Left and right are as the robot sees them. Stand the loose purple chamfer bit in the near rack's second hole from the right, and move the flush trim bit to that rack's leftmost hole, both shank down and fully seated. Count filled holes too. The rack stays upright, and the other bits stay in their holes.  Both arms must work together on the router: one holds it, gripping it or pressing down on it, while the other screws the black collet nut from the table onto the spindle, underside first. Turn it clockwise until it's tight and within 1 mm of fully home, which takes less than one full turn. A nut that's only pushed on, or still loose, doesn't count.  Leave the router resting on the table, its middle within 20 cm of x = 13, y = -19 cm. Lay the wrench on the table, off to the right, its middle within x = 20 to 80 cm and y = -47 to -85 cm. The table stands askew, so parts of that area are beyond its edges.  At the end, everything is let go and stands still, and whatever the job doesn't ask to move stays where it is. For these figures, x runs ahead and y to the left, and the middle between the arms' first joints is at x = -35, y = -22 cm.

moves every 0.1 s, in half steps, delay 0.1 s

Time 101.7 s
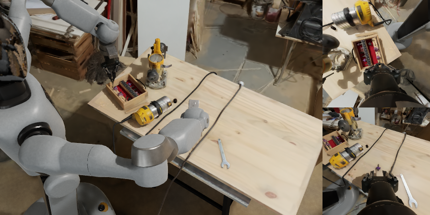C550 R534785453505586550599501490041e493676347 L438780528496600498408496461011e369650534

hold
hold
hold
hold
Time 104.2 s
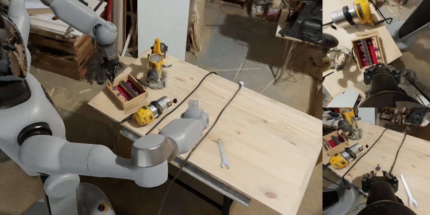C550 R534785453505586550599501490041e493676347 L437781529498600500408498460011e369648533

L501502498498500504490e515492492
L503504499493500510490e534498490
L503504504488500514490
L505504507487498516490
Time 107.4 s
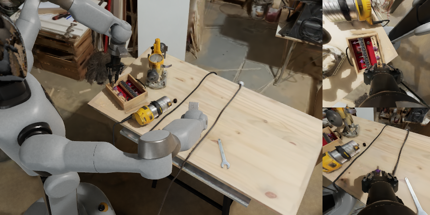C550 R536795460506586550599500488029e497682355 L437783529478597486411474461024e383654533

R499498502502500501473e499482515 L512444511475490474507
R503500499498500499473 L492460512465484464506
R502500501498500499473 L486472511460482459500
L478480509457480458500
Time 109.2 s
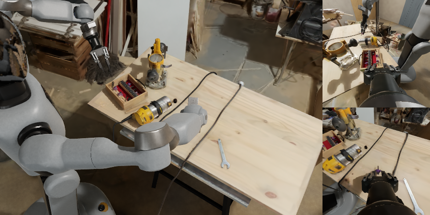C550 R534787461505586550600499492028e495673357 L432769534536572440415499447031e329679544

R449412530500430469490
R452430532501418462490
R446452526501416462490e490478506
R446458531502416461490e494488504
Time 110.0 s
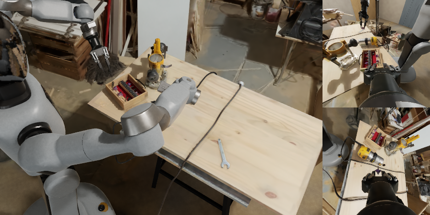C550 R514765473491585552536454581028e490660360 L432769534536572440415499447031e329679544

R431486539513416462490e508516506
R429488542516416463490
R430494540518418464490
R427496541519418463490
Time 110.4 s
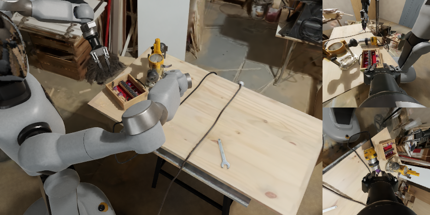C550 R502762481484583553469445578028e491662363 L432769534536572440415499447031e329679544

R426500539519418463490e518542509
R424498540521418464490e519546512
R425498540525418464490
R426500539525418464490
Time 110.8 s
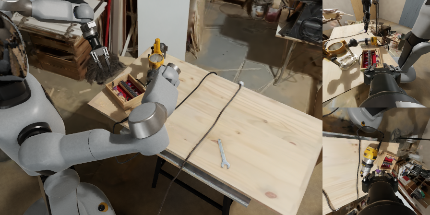C550 R489761489477582553418455534028e493668366 L432769534536572440415499447031e329679544

R422502539527418464490
R424502542530420464490e494488546
R417508548529426465490e490478560
R412514549527430464490
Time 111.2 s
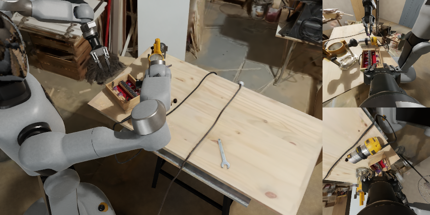C550 R475761498468578554406480474028e494671373 L432769534536572440415499447031e329679544

R406532557518454478490
R406550562507478490490
R427566541501490498490
R452572516e512568529
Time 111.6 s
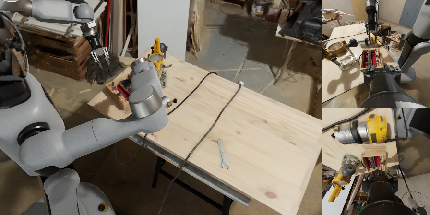C550 R457768509465577553415498447028e493673386 L432769534536572440415499447031e329679544

R479564498e516566504
R479548494
R490522497
R495508497
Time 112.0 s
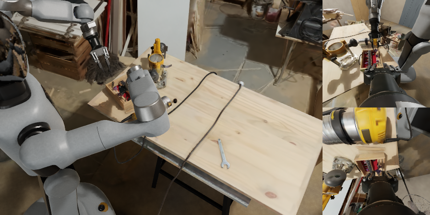C550 R453779510464577553416497446028e495682390 L432769534536572440415499447031e329679544

hold
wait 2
R498504495499502497490
R498510490498502495490
R497510487
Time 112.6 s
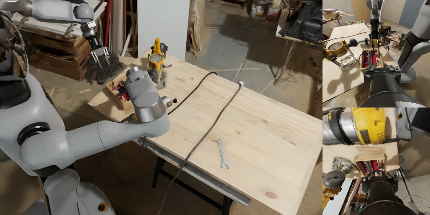C550 R452780510465577553415498447028e495683390 L432769534536572440415499447031e329679544

R498510490
R501512494e506522492
R499510497e506526492
R496504500
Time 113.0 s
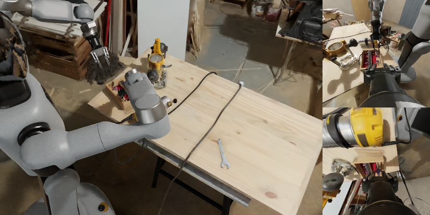C550 R452783508466578553415499447028e495684389 L432769534536572440415499447031e329679544

hold
R500500500
R500502500
hold
R498502499e503516495
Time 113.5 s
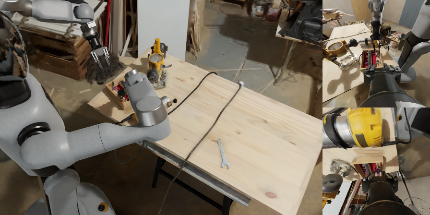C550 R452783508466578553415499447028e496686388 L432769534536572440415499447031e329679544

R500502500e504518493
R498502499
hold
R500502500
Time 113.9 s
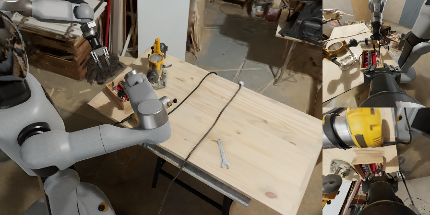C550 R452784508466578553415499447028e496688388 L432769534536572440415499447031e329679544

R498502499
R498502499
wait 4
R500502500497500501490
R498502499496500503490
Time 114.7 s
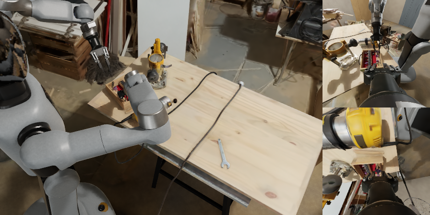C550 R452784508466578553415499447028e496689388 L432769534536572440415499447031e329679544

R499504502493500510490
R501504503488500514490
R506504505487502516490
R508504506487502516490
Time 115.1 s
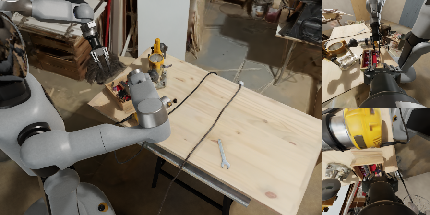C550 R451785507460578548416489447028e496689390 L432769534536572440415499447031e329679544

R508506506487500516490
R508506506488500514490
R507508504492502507490
R505510503
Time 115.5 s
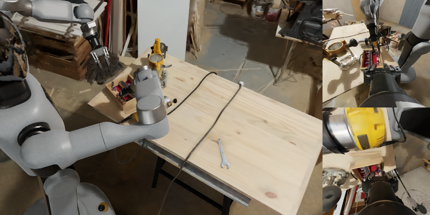C550 R452786508452577542418477448028e495691394 L432769534536572440415499447031e329679544

R502510501e502514501
R503510499e501514498
R504504502
R504504502
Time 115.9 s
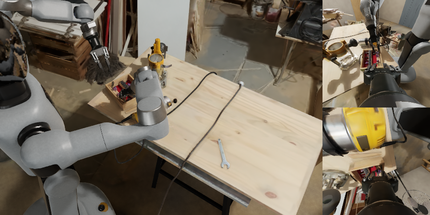C550 R452788508452578541418476449028e495693394 L432769534536572440415499447031e329679544

R504504502
R500500500
hold
hold
hold
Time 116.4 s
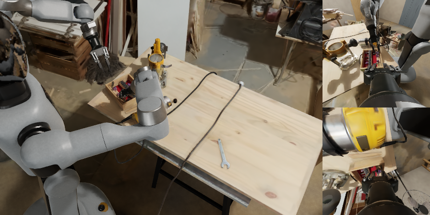C550 R452788508452578541417476449028e495693394 L432769534536572440415499447031e329679544

hold
R500500500500500500514
R500500500500500500508
R500500500500500500506
hold
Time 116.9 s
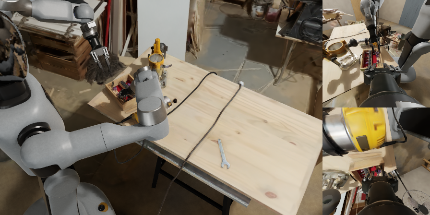C550 R452788508452578541417476449035e495693394 L432769534536572440415499447031e329679544

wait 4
R512482490
R523464482
R545438469497504501500
R557422459495508504500
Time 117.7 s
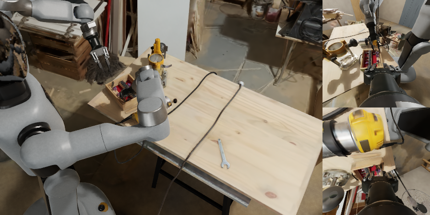C550 R454783505452578540417475449035e496690391 L432769534536572440415499447031e329679544

R565422461482530513522
R560436466468552519522
R558446471466560510539e486422475
R558452469469560500528e462364496
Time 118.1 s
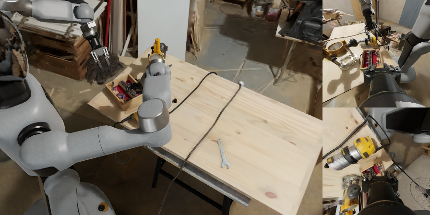C550 R466770498454579540411460479057e496681382 L432769534536572440415499447031e329679544

R563468460466560492537
R566482455463562488525
R559498454463564490518e440400530
R560508457461564489507
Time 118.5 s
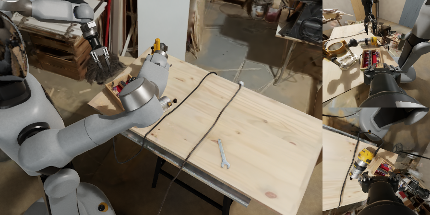C550 R478764491474589536413462531097e487658383 L432769534536572440415499447031e329679544

R563524456461562489500
R565530461462560487500e471484552
R552546468471538496500e517536529
R528556485484516510500
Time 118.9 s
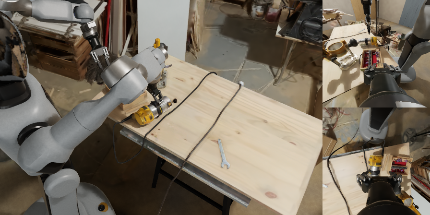C550 R489769482492598517434482573101e478648393 L432769534536572440415499447031e329679544

R514538494494506508500
R510512498e514520498
Re508510493
hold
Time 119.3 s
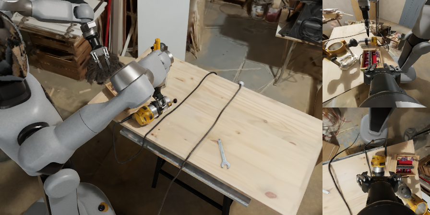C550 R492775480489599512438484576101e482655395 L432769534536572440415499447031e329679544

hold
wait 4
R495526504
R489554508
R485570508e538574499
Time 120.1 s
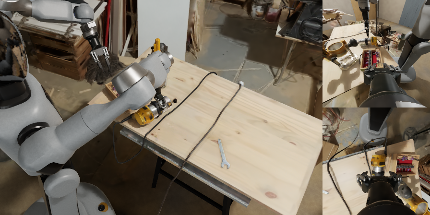C550 R492778481490599514438483576101e484658395 L432769534536572440415499447031e329679544

R486570506e544586493
R486556511
R488542510
R497522505500500500460e513534497
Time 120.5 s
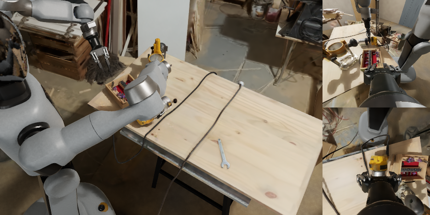C550 R489790482489599513438483576101e490670395 L432769534536572440415499447031e329679544

R496508503499500502460e510524494
R498500504501500503460
R502498501500500500460
R502498501500500500460
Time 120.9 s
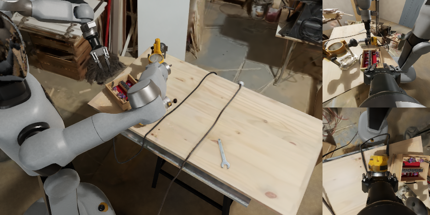C550 R489792483489599513438483576068e491674395 L432769534536572440415499447031e329679544

R502498501500500500460
R502500501500500500460
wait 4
R501472498
R501444498
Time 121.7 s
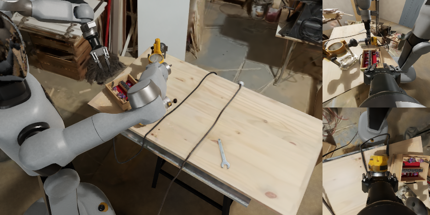C550 R489792482489599512438483576068e491673394 L432769534536572440415499447031e329679544

R500428500512482481490e506472449
R504426505521464464490e509472430
R486442497523450469490 L529484488505500498500
R477454497521440477490 L557468477510498498500e528458498
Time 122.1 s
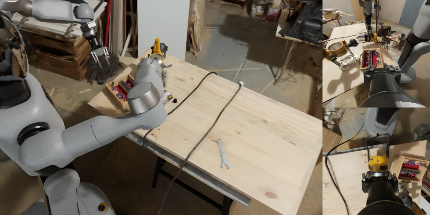C550 R491782481503598518424490564068e492670386 L433769534537572441415499447031e330678543

R486460493522438480490 L584452464530496493500
R493460492524438479490 L590454461547494491500
R490460488521436486490 L591454445556502486500
R486464484515434492490e495490430 L585466444559508485500
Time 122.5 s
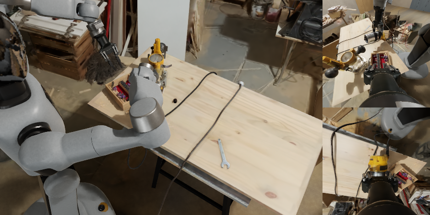C550 R490776479506594534402498522068e494670371 L450760530543582463419518445031e335667541

R496466482511434497490e488472453 L589474440556518486500
R510466480505434498490 L594480438556524488500
R522470480503436499490 L602492437549532492500e625440474
R526470484504436500490e483458511 L604502437542540497500e636456471
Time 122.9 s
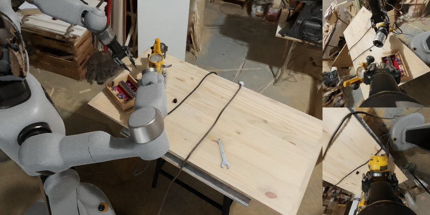C550 R487772473488592537404499471068e493667363 L470754520550587493417545469031e352651535

R529472483503434499490e486464522 L612514447531544505505
R532474478502432496490 L619518456526546511505
R543474473504456497490 L617530477519546519500
R549476466503478499490 L616538488516546526500
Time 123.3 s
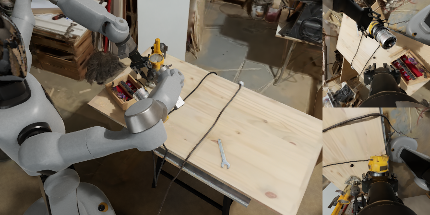C550 R491769467472592528428499431068e492663365 L492758508543590496410543508035e382646527

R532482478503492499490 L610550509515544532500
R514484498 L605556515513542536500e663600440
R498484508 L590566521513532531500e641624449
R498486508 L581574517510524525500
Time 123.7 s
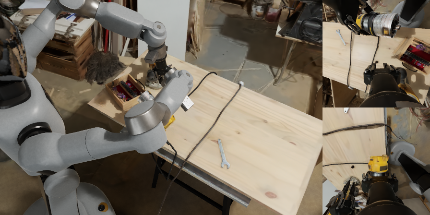C550 R497768463471592526432499427068e492663364 L510770506516599495411516542036e414658514

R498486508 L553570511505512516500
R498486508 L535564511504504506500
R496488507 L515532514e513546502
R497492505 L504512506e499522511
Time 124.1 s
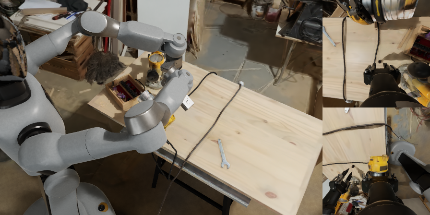C550 R496767463471592526432500426068e491663364 L519784507504600498414505551036e430677506

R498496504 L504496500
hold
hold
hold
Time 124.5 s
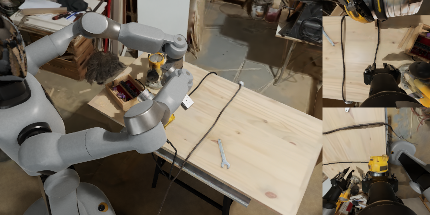C550 R496766464471592527432500426068e491663364 L519785507504600498414505551036e430680507

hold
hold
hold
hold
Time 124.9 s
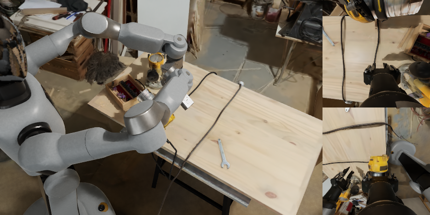C550 R496766464471592527432500426068e491663364 L519785507505600498414505551036e430680507

L490500515513478502500
L479500528522456505500
L476502521529450504500
L477504519532446503500
L477502518532446499500e513508480
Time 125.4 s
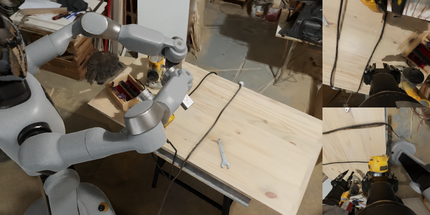C550 R496766464471592527432500426068e491663364 L516785513501599516402497521036e431678504

L479502523534446495500e514514482
L474506520526456493500
L474506525522468496500
L482502522513484497500
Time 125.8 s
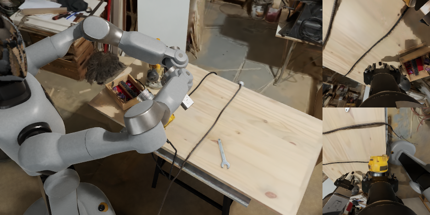C550 R496766464471592527432500426068e491663364 L511784519495593537401500485036e433679500

L494504504
hold
hold
hold
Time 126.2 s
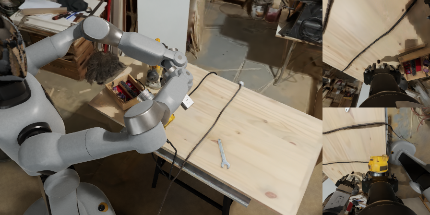C550 R496766464471592527432500426068e491663364 L509785520493592540402501481036e434679500

L501522516500496500500
L498546535502492501500
L495552536502494501500
L499540524
L503518513501500498464
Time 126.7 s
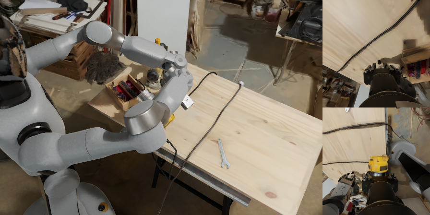C550 R496766464471592527432500426068e491663364 L509792525492591540403501477036e434685501

L499508506500500500464
L499500502500500500475
L499500502500500500484
L499500502500500500484
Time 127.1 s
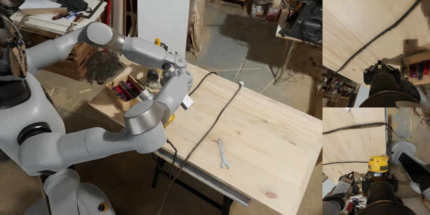C550 R496766464471592527432500426068e491663364 L509794526492591540403502477017e434685501

L500500500500500500484
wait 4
L501474489
L502446479
L496408469496504494490
L484392460493508487490
L471390465476510468490
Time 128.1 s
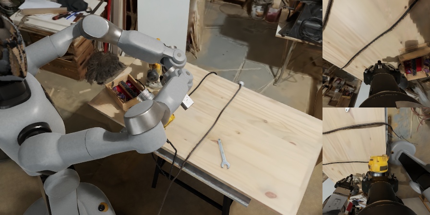C550 R496766464471592527432500426068e491663364 L509781523496592539402505478017e429676505

L459402461462514451490
L437410470454498454490
L430418453446484461490
L430426457443470471490
